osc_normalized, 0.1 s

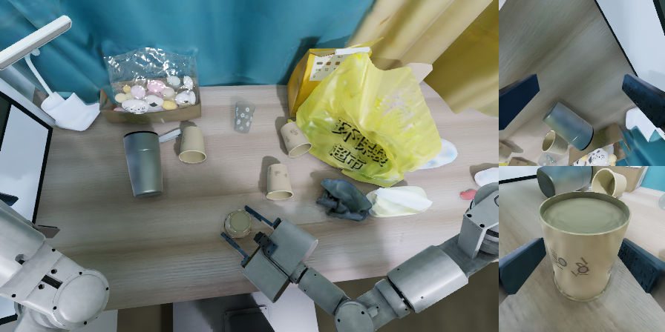R 376 33 38, 66 62 -42, 69 -72 1, 79. L 412 429 178, 2 1 -100, 64 77 2, 94. Camera 312 75 704, 30 -12 -94, -10 -99 10

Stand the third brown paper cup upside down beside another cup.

[0.004, 0.024, 0.039, 0.001, 0.000, 0.009, -0.66, 0.000, 0.000, 0.000, 0.000, 0.000, 0.000, -1.00]
